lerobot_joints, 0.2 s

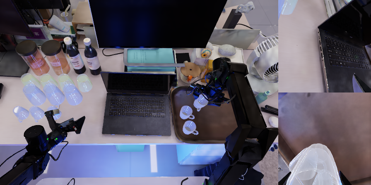R joints -8 109 99 -74 -7 18, 382 -331 126, 8 9 -99, -43 -90 -12, 52. L joints 1 65 11 31 30 -31, 303 216 96, 79 -50 -35, -18 -73 66, 87. Camera -4 -29 847, 51 -3 -86, -1 -100 2
{"right_j1.pos": -8.2, "right_j2.pos": 109.1, "right_j3.pos": 99.2, "right_j4.pos": -74.2, "right_j5.pos": -6.8, "right_j6.pos": 18.2, "right_grip.pos": 60, "left_j1.pos": 1.0, "left_j2.pos": 64.6, "left_j3.pos": 11.4, "left_j4.pos": 31.3, "left_j5.pos": 30.4, "left_j6.pos": -30.8, "left_grip.pos": 99}

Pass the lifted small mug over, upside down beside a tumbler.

{"right_j1.pos": -7.2, "right_j2.pos": 101.5, "right_j3.pos": 92.1, "right_j4.pos": -69.4, "right_j5.pos": -15.0, "right_j6.pos": 22.3, "right_grip.pos": 13, "left_j1.pos": -1.2, "left_j2.pos": 65.0, "left_j3.pos": 13.8, "left_j4.pos": 29.6, "left_j5.pos": 34.9, "left_j6.pos": -37.4, "left_grip.pos": 100}
